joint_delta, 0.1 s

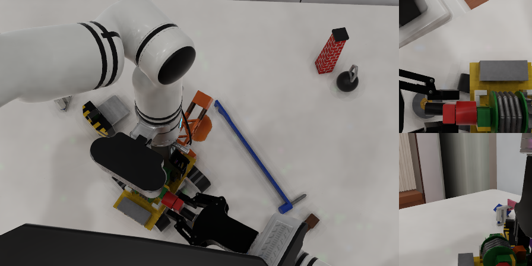R joints 28 96 -19 77 -94 -57 -30, 244 -11 79, 53 78 -33, 81 -58 -5, 26. L joints -99 -110 0 -38 54 -61 162, 316 18 72, -8 5 -100, 56 83 0, 41. Camera 97 -34 756, 38 -2 -93, -4 -100 0

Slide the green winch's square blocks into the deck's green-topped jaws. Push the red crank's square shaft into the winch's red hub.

R493476489523491489496506 L498494500516498491505515
